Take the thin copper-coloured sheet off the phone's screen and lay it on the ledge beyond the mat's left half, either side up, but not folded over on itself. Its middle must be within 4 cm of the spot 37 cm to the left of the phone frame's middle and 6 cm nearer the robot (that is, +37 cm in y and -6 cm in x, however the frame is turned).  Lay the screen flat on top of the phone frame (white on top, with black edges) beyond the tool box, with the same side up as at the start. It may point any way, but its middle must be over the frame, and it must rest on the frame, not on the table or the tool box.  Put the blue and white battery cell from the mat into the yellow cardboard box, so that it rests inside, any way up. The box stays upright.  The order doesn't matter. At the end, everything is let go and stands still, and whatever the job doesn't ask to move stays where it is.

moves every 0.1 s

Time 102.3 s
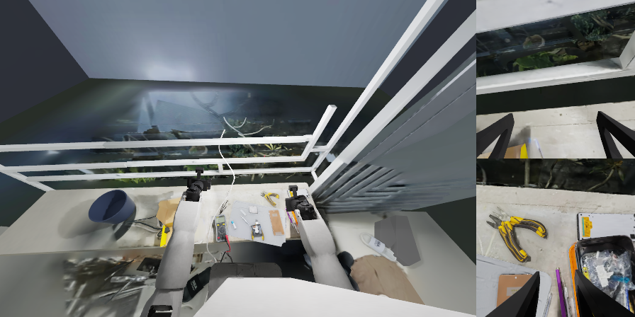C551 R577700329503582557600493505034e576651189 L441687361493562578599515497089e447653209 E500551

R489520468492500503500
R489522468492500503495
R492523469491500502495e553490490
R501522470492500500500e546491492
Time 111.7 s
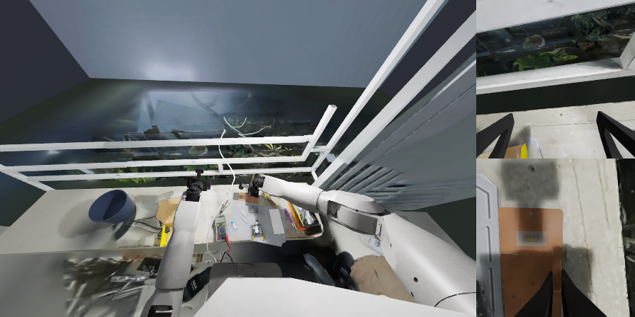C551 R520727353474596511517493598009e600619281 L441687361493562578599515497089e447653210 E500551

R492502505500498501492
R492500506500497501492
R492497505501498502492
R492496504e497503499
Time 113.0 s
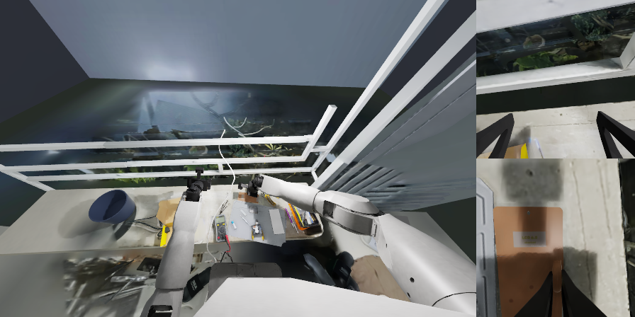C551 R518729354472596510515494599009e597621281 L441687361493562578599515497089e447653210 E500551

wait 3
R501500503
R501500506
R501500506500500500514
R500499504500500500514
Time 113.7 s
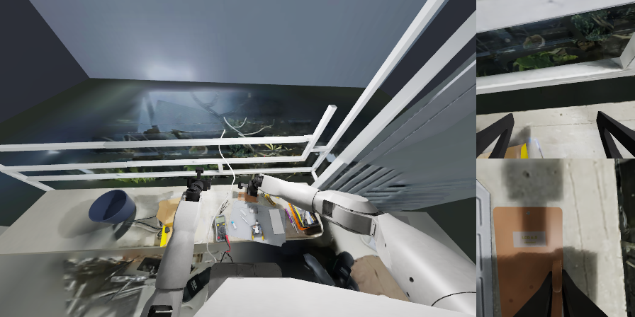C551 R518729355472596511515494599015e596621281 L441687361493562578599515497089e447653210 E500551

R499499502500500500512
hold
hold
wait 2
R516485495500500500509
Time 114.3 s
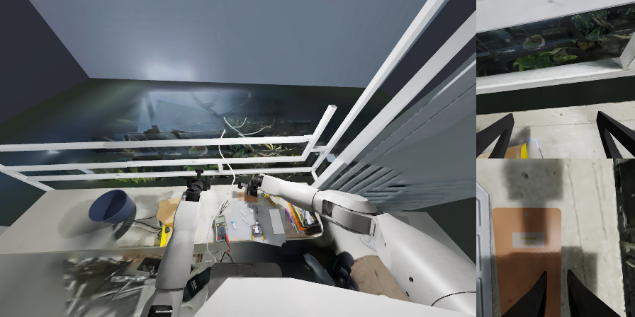C551 R517728355472595510515494599023e598620281 L441687361493562578599515497089e447653210 E500551

R531469489500500500509
R536472486500507501511
R537483488500516502507e543503472
R528493483500519503509e534512464
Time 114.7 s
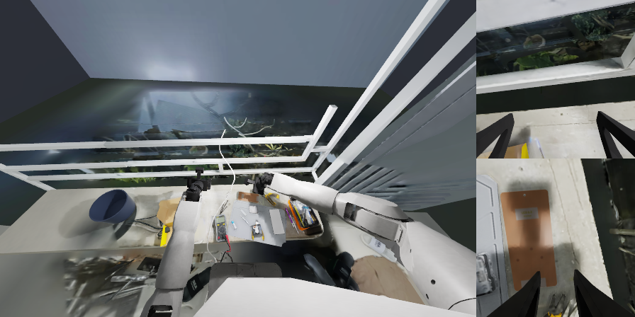C551 R531716352471594517528491596036e615618272 L443687357493562578599515497089e450653206 E500551

R522504467498518504506
R518505459497517505509
R522500464498518504507
R526498468498519503510
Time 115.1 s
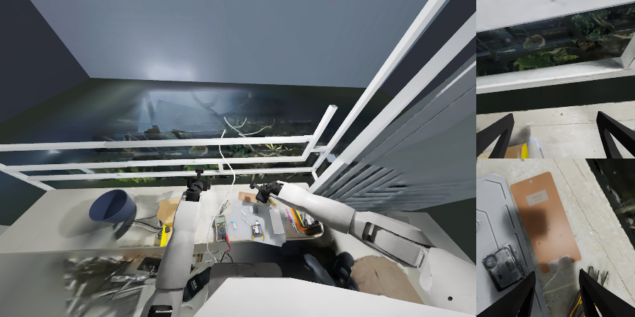C551 R536715340469592524552495585047e624624257 L443687357493562578599515497089e450653206 E500551

R527499468498519503507
R523500467498518504509
R521503463498518505506e521504458
R522506462497519503509e518503460
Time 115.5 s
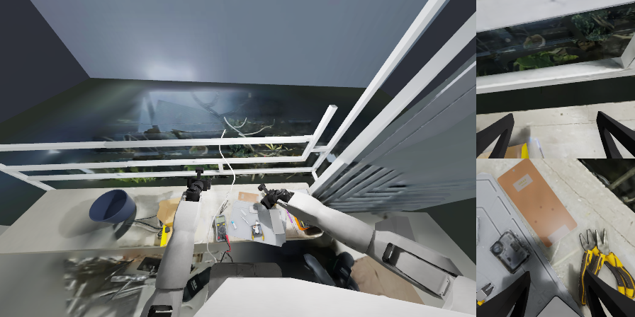C551 R545713331471591531573500568058e631627241 L443687357493562578599515497089e450653206 E500551

R522506464497519500507
R521506468498519499510
R516507465497518500507
R515510462496519500509e507503467
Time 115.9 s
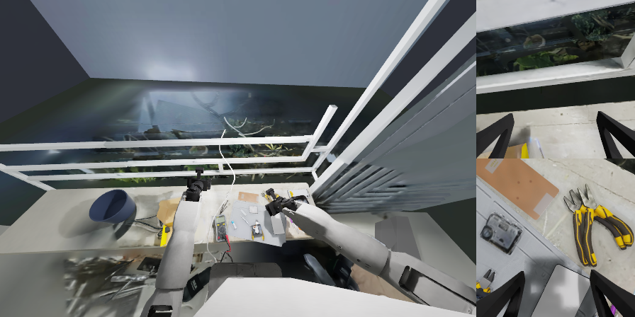C551 R554713322482591537589500546070e634630227 L443687357493562578599515497089e450653206 E500551

R515511462496519500507e507501470
R514507468497516501510
R516504478499514500507
R512506479498512500500
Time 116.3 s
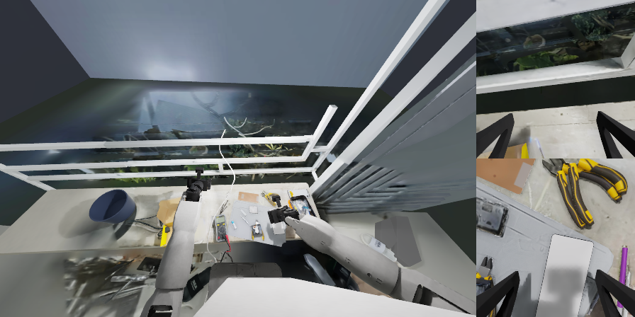C551 R559715312490592538597501524080e636630217 L443687357493562578599515497089e450653206 E500551

R505505484498506500500
R503504487499505500506
R505502490499506500506
R505500492500506500500e502499494
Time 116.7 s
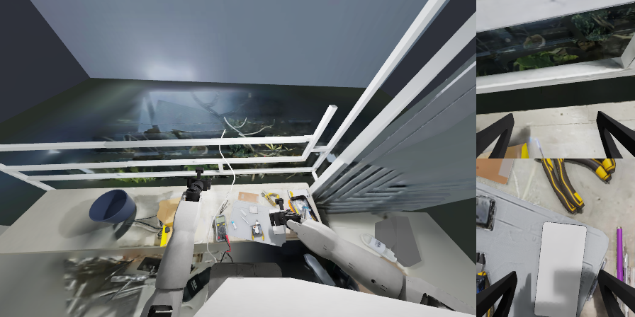C551 R562716308493592538599501516085e636631213 L443687357493562578599515497089e450653206 E500551

R503502489499505500500e502499494
R504502490499505500500
R505503490499505499500
R505502491499505499500
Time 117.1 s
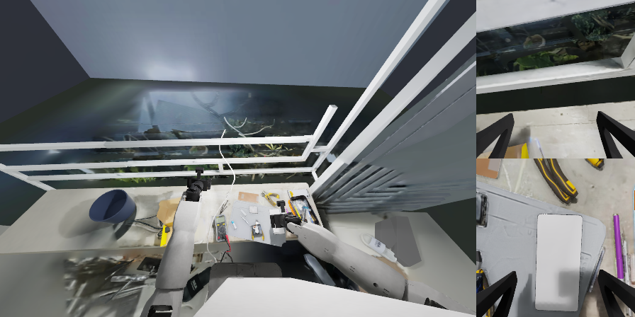C551 R563717305496593537600500509085e636631211 L443687357493562578599515497089e450653206 E500551

R502501493499503500500
R501501496
R500500498
Re498502495
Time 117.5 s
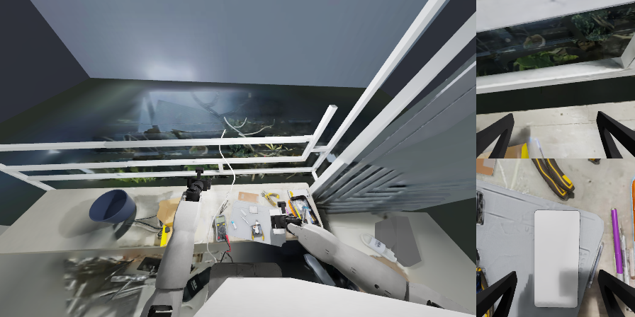C551 R563717305497593537600501507085e636631210 L443687357493562578599515497089e450653206 E500551

Re498502495
R499501496
R499501497
hold
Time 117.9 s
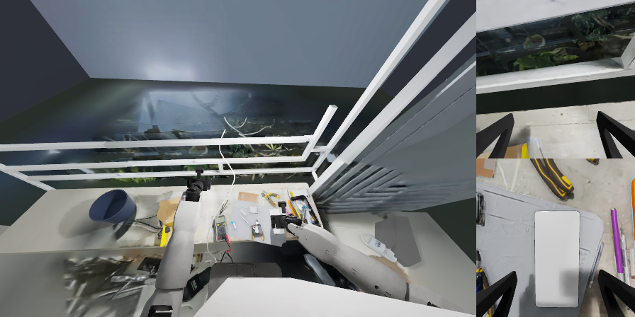C551 R563717304497593537600501506085e635631209 L443687357493562578599515497089e450653206 E500551

hold
hold
hold
hold
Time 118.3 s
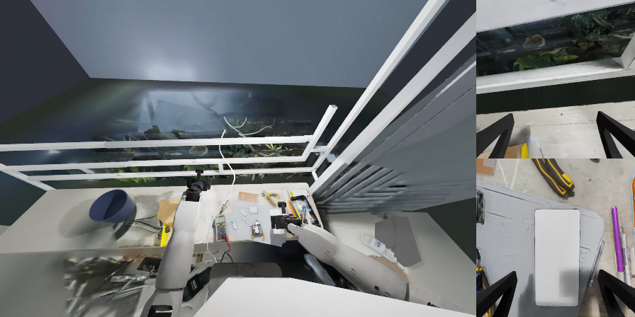C551 R563717304497593537600501506085e635632209 L443687357493562578599515497089e450653206 E500551

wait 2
R501508502498500500500
R501517503496500500500
R501521504495500500500
R500518507495500501500
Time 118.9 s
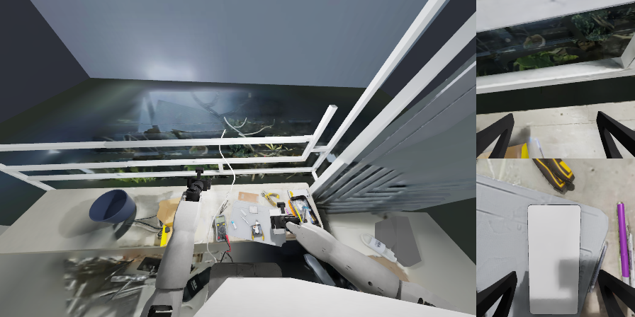C551 R564723304498595532600500507085e633633210 L443687357493562578599515497089e450653206 E500551

R499515506496500501500
R499510504
R499510502
R499511501
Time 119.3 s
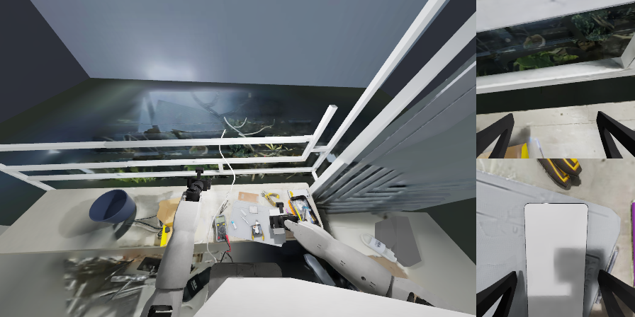C551 R564727305497596529600501507085e630635212 L443687357493562578599515497089e450653206 E500551

R500512502
R500511503
R500511504
R500509503
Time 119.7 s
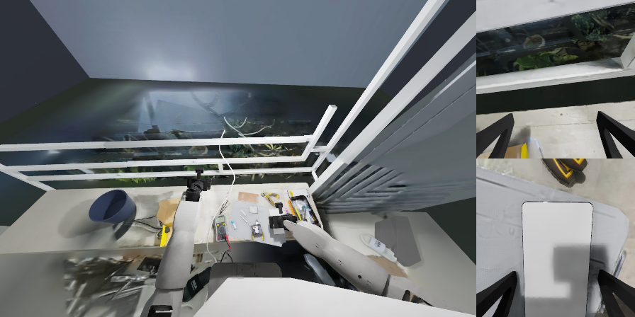C551 R561729308496596528600502507085e627635216 L442687361493562578599515497089e447653210 E500551

R501507501
R502503500
R503501500
R502499500
R502498501
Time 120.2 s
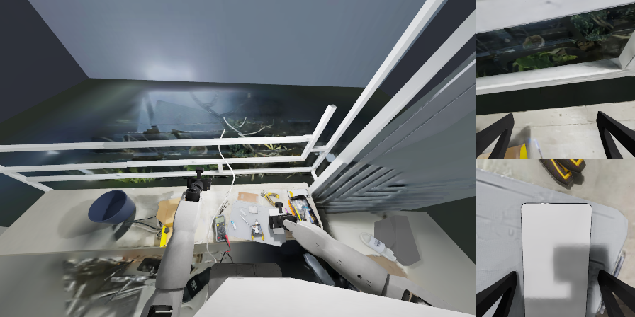C551 R561729308496596529600502507085e627635216 L441687361493562578599515497089e447653209 E500551

R501500501
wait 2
R501502501
R501502501
R500502501
R501503500
R501503499
R501503500
R501503500
R501502500
R501502499
R501502499
R501502500500501500495
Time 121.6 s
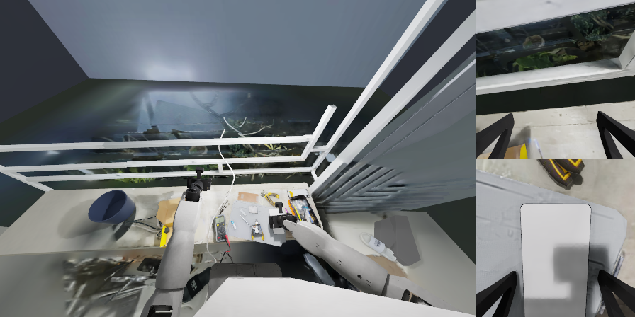C551 R561729309496596529600502507085e627635216 L441687361493562578599515497089e447653209 E500551

R501502500500501500495
R501501500500500500495
R502501500500500499495
R502501500500500499495
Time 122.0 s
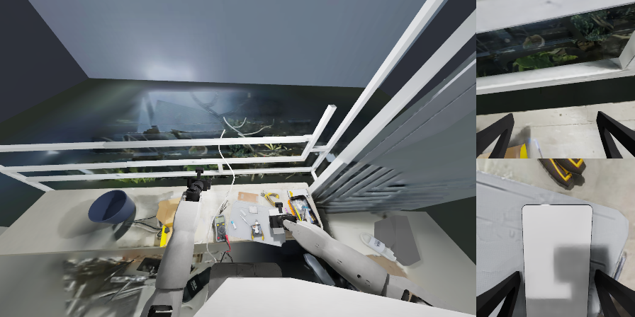C551 R560729309496596529600502506077e626635216 L441687361493562578599515497089e447653209 E500551

R501501500500500500495
R502501500500500500495
R502501500500500499495
R501501499499500500495
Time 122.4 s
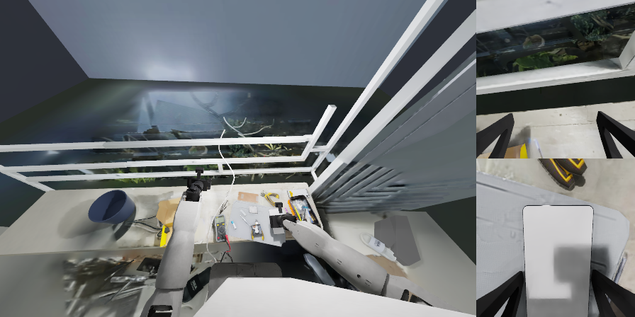C551 R560729309496595529600503506071e626635216 L441687361493562578599515497089e447653209 E500551

R501501499499500500495
R501501499500500499495
R501501500500500499495
R501501499500500500495
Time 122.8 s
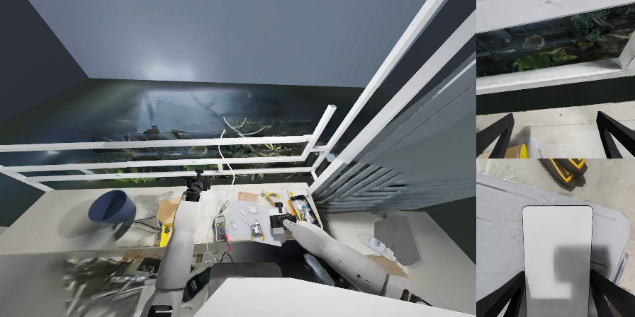C551 R560729309496595529600503506068e627635216 L441687361493562578599515497089e447653209 E500551

R501501499500500500495
R505479505504498500507
R508456510508495500500
R511457513507489500500
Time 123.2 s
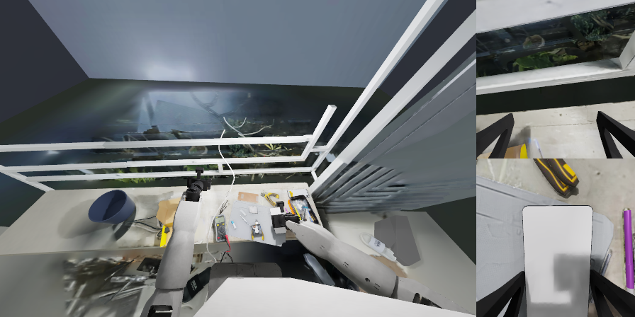C551 R562721310494594534599502511068e631632216 L441687361493562578599515497089e447653209 E500551

R513470516504484500500
R514479519501482500500
R514480520501481500500
R516479524501481500500
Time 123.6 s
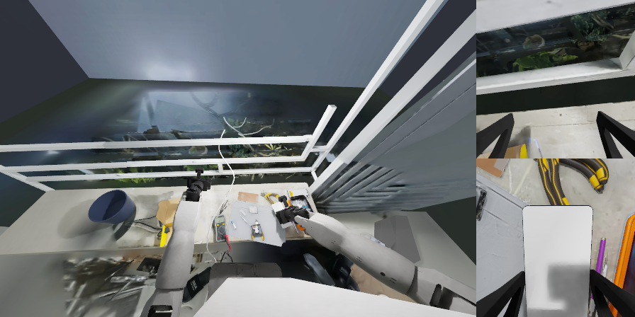C551 R566714315484593533593503536068e641622222 L441687361493562578599515497089e447653209 E500551

R518479527501481500500
R521480530502481499500e522467533
R523481531502481499500e519467534
R520483531501479499500e515469533
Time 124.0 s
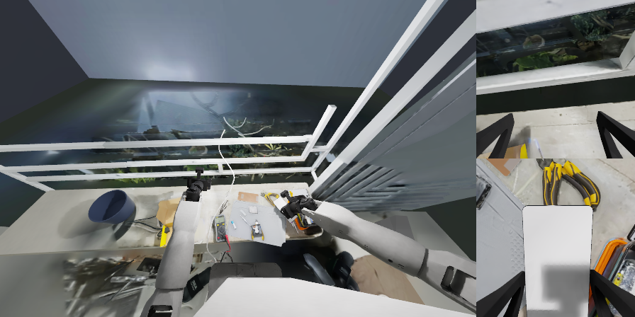C551 R572711322477593527581503558068e648613232 L441687361493562578599515497089e447653209 E500551

R521483532501478499500e511472532
R520485531501477499500e508475531
R518487530501477498500e505478529
R517490528501477498500e502482528
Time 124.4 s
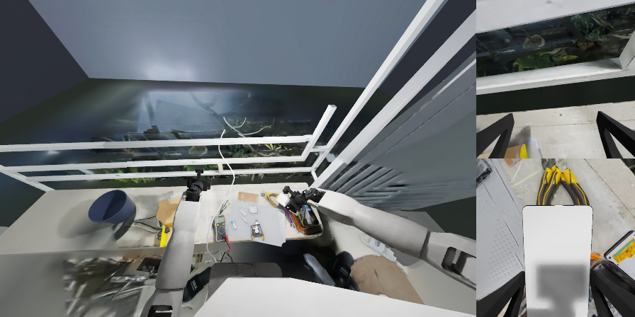C551 R579709329471594519561502579068e650605242 L441687361493562578599515497089e447653210 E500551

R515492527501478499500
R514492528501480499500
R513493528501481499500
R509494527501481499500
